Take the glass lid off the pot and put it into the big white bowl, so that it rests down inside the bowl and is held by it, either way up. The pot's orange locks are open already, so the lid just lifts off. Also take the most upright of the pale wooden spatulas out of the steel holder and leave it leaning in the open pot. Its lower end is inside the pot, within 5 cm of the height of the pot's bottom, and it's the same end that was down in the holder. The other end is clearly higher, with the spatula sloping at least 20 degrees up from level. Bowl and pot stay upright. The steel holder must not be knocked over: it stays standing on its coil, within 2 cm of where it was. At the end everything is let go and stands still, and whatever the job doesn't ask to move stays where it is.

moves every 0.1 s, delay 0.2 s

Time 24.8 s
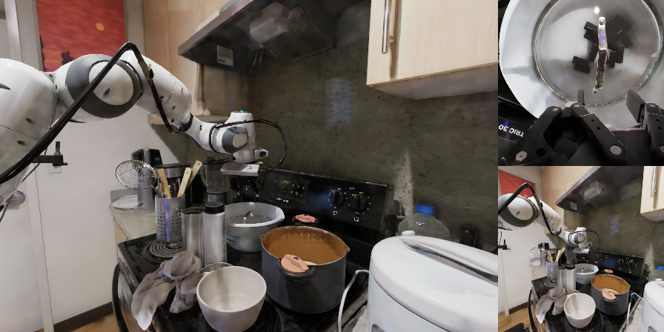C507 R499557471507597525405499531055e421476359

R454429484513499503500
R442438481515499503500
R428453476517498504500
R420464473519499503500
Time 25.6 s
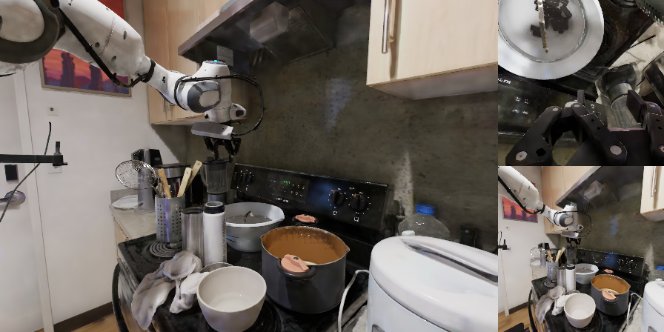C507 R466519467499583556405482525055e401461330

R420506477516502499500
R431513483513502499500
R451515486509502499500
R467514489507502499500
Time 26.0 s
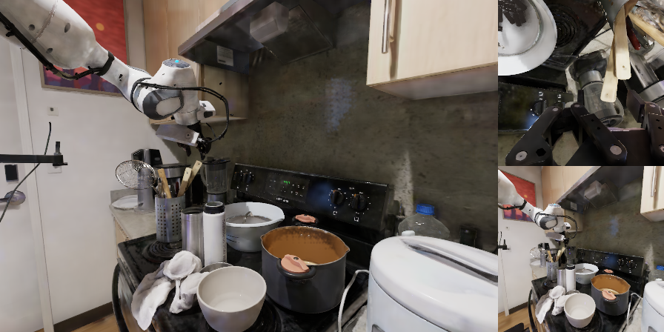C507 R444519465497574567405477521055e392458318

R485509490505502498500
R495505491503502498500
R499502492503502498500
R499500493502502498500
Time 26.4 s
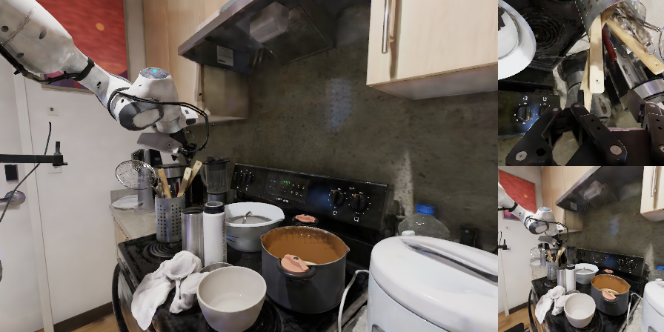C507 R436522464497572569405476520055e389458313

R499500493502502498500
R499500493502502498500
R499500493502502498500
R499500493502502498500
R499500493502502498500
R499500493502502498500
R499500493
